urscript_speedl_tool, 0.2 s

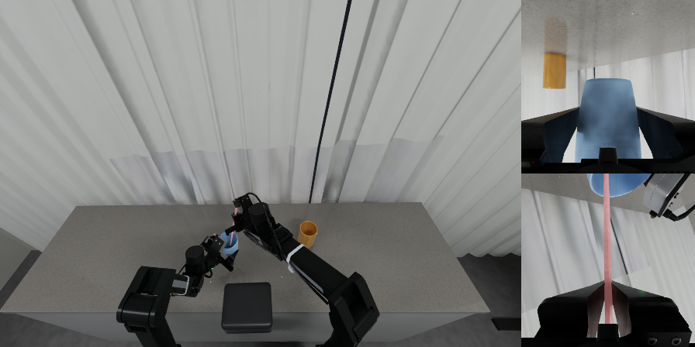R -116 689 457, -68 41 61, -73 -27 -63, 7. L -150 873 424, 59 38 71, -77 0 64, 71. Camera 1043, -2 71 70, 100 3 0

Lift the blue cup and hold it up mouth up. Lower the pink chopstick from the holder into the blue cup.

speedl(in_tool([0.067, -0.037, 0.030, -0.04, -0.01, 0.15]), a=5) # right
rq_move(255) # right
speedl(in_tool([0.000, 0.000, 0.000, 0.00, 0.00, 0.00]), a=5) # left
rq_move(88) # left
